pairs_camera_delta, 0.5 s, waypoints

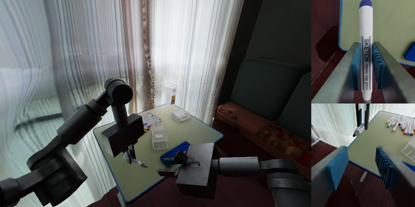R 32 214 454, -75 28 60, 45 -44 77, 37. L -98 216 532, 9 89 44, 63 -39 67, 13. Base. Camera 580, 0 -87 -50

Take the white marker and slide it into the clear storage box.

R: position x=-33 y=-8 z=+13 grip=-1 | L: position x=-6 y=-3 z=+0 rotation rx=-1.3 ry=-10.1 rz=-7.4 grip=-13 | base forward=+0 left=+0 turn_left=+0.0
